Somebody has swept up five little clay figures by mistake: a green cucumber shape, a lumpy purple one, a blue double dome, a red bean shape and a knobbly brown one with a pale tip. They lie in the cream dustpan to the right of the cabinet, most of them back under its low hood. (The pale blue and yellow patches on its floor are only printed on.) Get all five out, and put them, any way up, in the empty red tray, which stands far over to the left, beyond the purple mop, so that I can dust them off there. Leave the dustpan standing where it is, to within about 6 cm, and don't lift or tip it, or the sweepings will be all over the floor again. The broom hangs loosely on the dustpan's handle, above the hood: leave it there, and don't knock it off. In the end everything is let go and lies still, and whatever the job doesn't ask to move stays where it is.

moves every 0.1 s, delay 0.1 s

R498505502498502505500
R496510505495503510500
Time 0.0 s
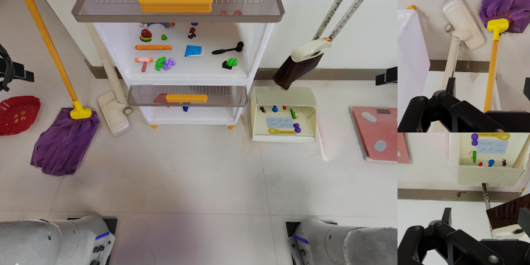C564 R616582324502588548400502500089e599537175 L396582329502588548400502500089e409537179

R493517508492505517500
R491522511489507521500
R489523514487508524500
R488521516486508525500
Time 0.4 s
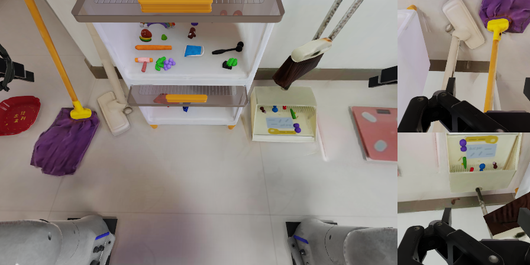C564 R615588325491590544401488505089e601534178 L396582329502588548400502500089e409537179

R488520517485508526500
R489519517485508526500
R490518516485508526500
R490517516485508526500
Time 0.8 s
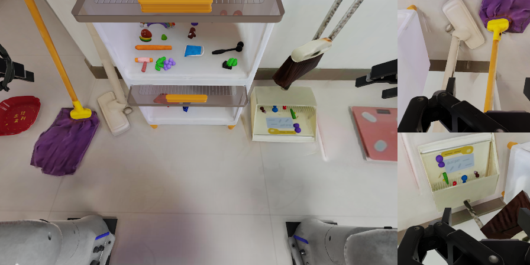C564 R611596328471589534408464516089e607526188 L396582329502588548400502500089e409537179

R490517515485509525460
R490518516485510525460
R490519516485512524460
R490520516485513523460
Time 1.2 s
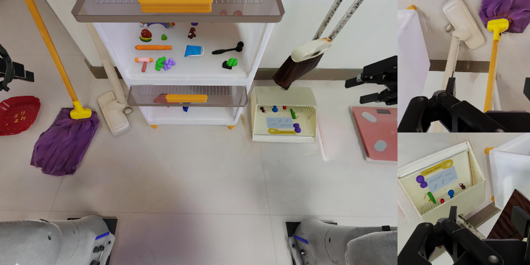C564 R608602331452583527422445529070e612520200 L396582329502588548400502500089e409537179

R490521516485514522464
R490520516485514522474
R491520515486514522484
R492519515486514523494
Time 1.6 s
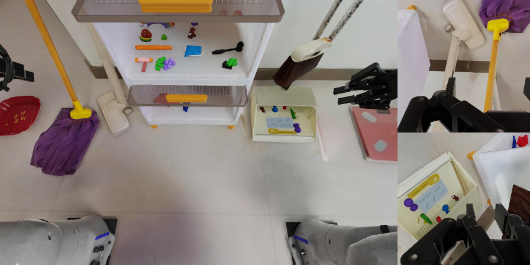C564 R605610334437574525441434547032e615516211 L396582329502588548400502500089e409537179

R492519514486514523500
R493519514486514522500
R493520514487514521500
R493520514487514521500
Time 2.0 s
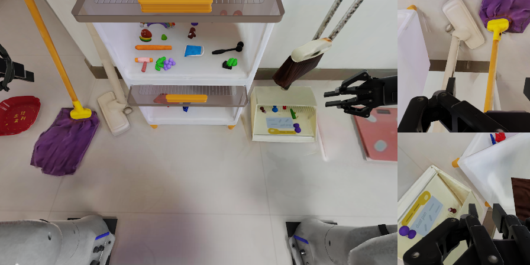C564 R602617337426562526465431563029e617513223 L396582329502588548400502500089e409537179

R493521513488515520500
R494522513488517519500
R494523512489518517500
R493524509489519517500
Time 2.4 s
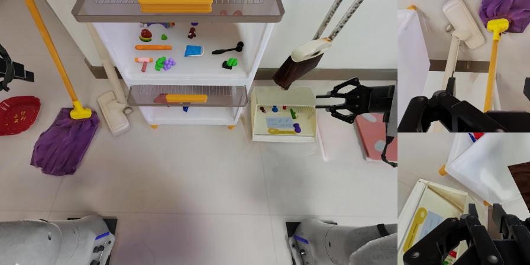C564 R600623340420550533491435575029e616512234 L396582329502588548400502500089e409537179

R491524506488519517500
R491524505488519518500
R491524505488520518500
R491525506488520518500
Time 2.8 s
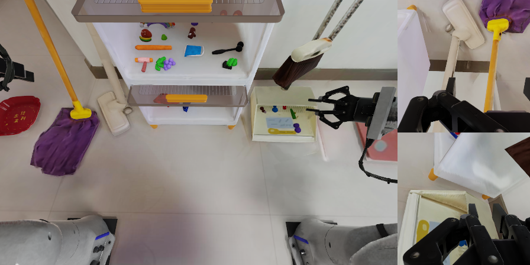C564 R597631341420540544516444581029e614512244 L396582329502588548400502500089e409537179

R491527506488520518500
R491528507487520518500
R491530507487521516500
R491531508487523514500
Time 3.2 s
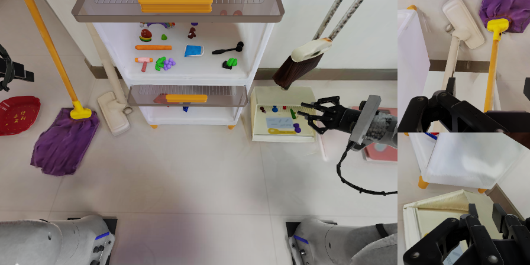C564 R595638343424532556542458580029e611514254 L396582329502588548400502500089e409537179

R489531508487523513500
R487531508488524513500
R487532508488524512500
R488533508488524512500
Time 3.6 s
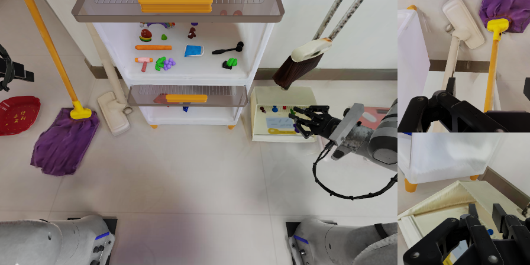C564 R592648345436531570564473571029e606516263 L396582329502588548400502500089e409537179

R488533509488524512500
R488533510488524513500
R487531512488524513500
R487530514488524513500
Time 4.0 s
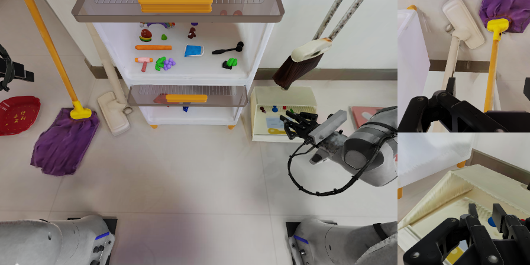C564 R589657348452534581583487555029e599519271 L396582329502588548400502500089e409537179

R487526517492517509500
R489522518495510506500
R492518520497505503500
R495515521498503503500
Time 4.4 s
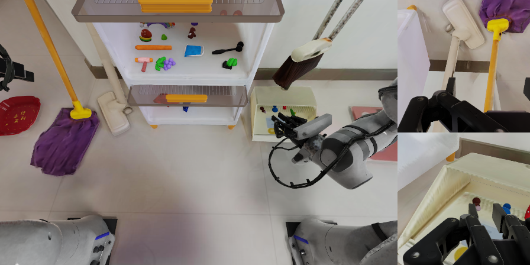C564 R585664351462537585591497542029e592523277 L396582329502588548400502500089e409537179

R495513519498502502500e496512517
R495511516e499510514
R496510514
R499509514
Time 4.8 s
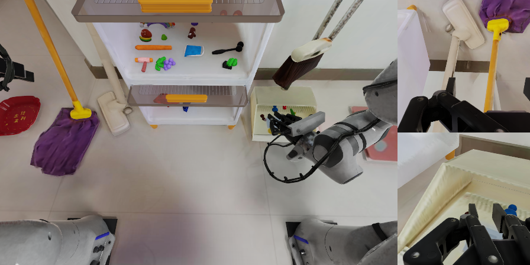C564 R582667355462537585591498542029e590526281 L396582329502588548400502500089e409537179

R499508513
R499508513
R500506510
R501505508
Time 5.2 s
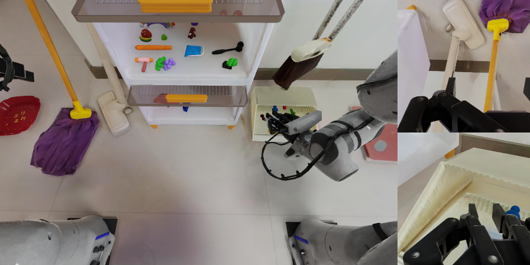C564 R582669357462537585591498542029e589527283 L396582329502588548400502500089e409537179

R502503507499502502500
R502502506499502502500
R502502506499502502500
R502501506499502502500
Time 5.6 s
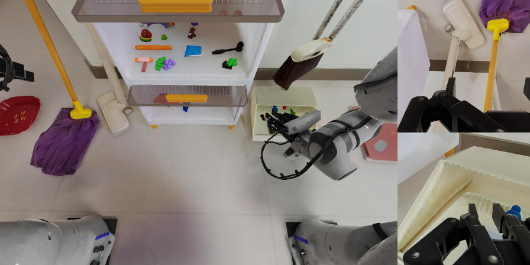C564 R582669358462537585591498542029e589528284 L396582329502588548400502500089e409537179

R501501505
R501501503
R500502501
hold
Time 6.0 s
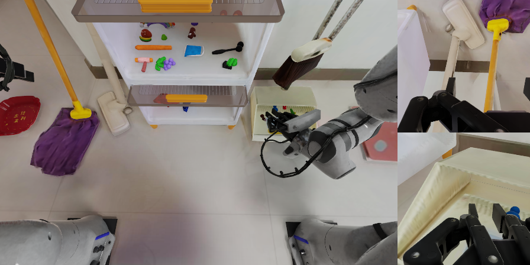C564 R582669359463537585592500540029e589528284 L396582329502588548400502500089e409537179

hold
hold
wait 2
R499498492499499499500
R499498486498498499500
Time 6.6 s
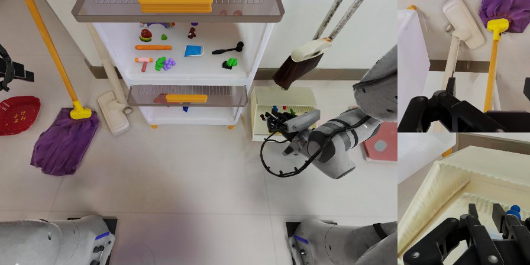C564 R582670359463537585592500540029e589528284 L396582329502588548400502500089e409537179

R498496482498498499500
R496494479498497499500
R495492479499497499500
R494489480499496499500
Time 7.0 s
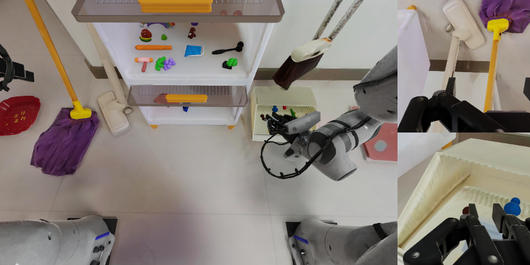C564 R583672356464540584592500540029e590528284 L396582329502588548400502500089e409537179

R494488481500496499500e513486483
R494488482500495499500e513486483
R495488482500496499500
R497488484501496498500
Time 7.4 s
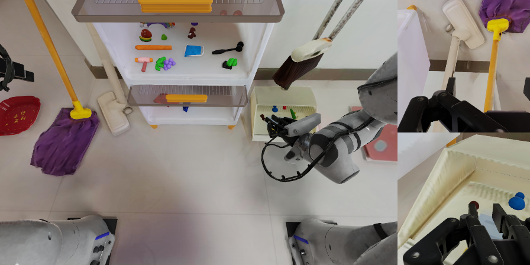C564 R581672353462542582591502541029e591527283 L396582329502588548400502500089e409537179

R497488487501496498500
R496489489502496498500
R497489491502497498500
R498490492502497498500
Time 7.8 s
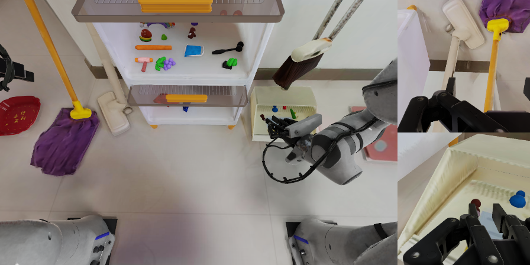C564 R581671352462543582591502541029e592526281 L396582329502588548400502500089e409537179

R498491492502497498500
R498491493502498499500
R499493495
R499495497
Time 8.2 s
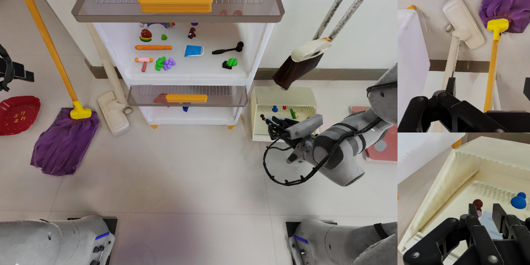C564 R581670350461542582590501543029e593525280 L396582329502588548400502500089e409537179

R499498499
hold
R500502501
R500503501
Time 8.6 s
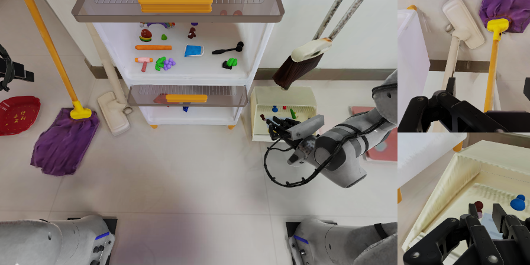C564 R581668349460542582590500543029e593523278 L396582329502588548400502500089e409537179

R500503501
R500503501
R500503501
R500503501
R500503501
R500503501
R500502502
R500502502
R500501503
R500500503
R500500502
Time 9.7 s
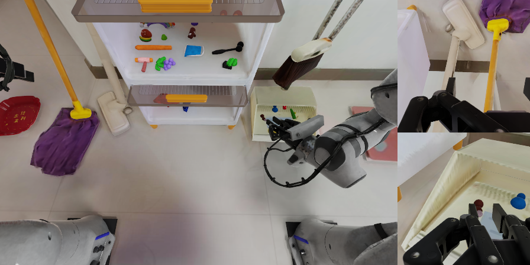C564 R581669349460542582590500544029e593524279 L396582329502588548400502500089e409537179

hold
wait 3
R496505508
R493509515
R492511517
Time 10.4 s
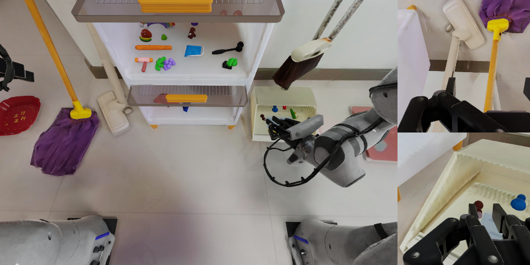C564 R580669350460542582590500544029e593525280 L396582329502588548400502500089e409537179

R492513518
R493512516
R494511515
R495509513
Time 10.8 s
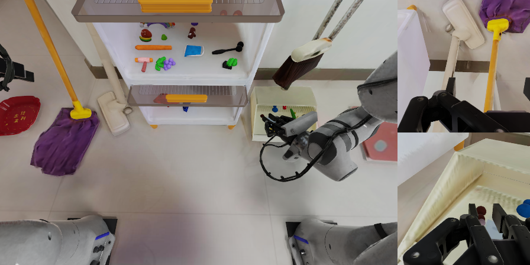C564 R578671355459541581589500545029e591527283 L396582329502588548400502500089e409537179

R496508511e500506508
R496507510e502505507
R497507510
R499507510
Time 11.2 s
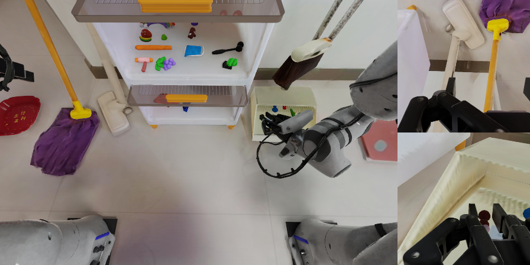C564 R576673358458541581589501545029e590529286 L396582329502588548400502500089e409537179

R501506507
R501505504
R502504502498502498500
R503502502498502498500
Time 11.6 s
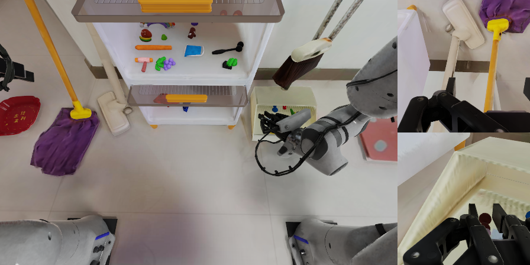C564 R575674359458540582589501545029e590530287 L396582329502588548400502500089e409537179

R503502502
R503502501
hold
hold
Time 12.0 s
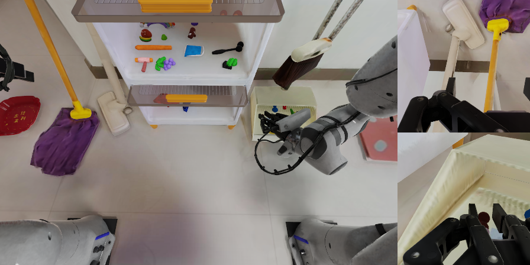C564 R576675360460542582590501544029e590531287 L396582329502588548400502500089e409537179

hold
R500498500
R499497500
R499497500
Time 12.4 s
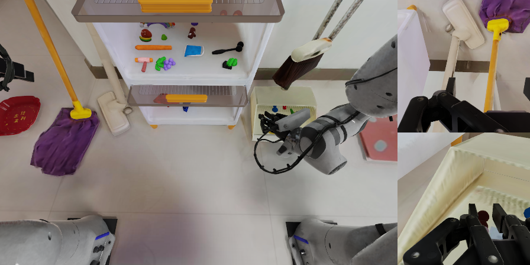C564 R576675360461543581590500543029e590530287 L396582329502588548400502500089e409537179

R499497500
R499497500
R499498499
hold
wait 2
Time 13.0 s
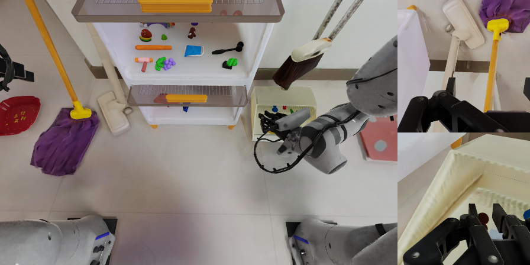C564 R576675360461542582590500543029e590530287 L396582329502588548400502500089e409537179

hold
hold
hold
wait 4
R501499501501500500471
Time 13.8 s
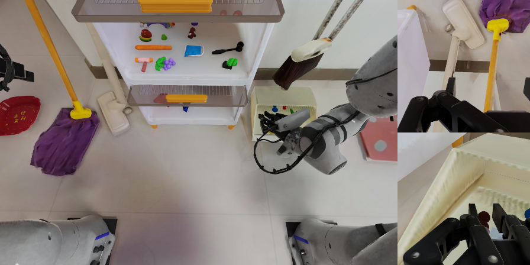C564 R576675360461543581590500544029e590530287 L396582329502588548400502500089e409537179

R500499501501500500471
R500499501501500500475
R500500501501500501485
R500500500500500501485
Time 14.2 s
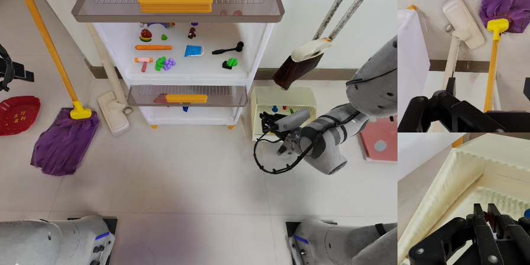C564 R576675360461543581590500544015e590530286 L396582329502588548400502500089e409537179

R500500500500500501485
R506494489
R512487477
R515481465
R516476457
R515473454
